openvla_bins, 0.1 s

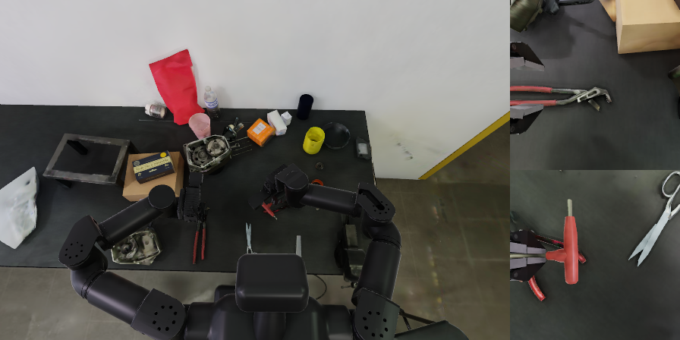R 85 125 1198, 1 46 89, -62 -70 37, 5. L -231 186 1114, -14 40 90, 99 8 12, 43. Camera 1219, 0 -41 -91

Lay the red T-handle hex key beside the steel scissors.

127 141 123 128 121 114 0 128 128 128 128 128 128 104
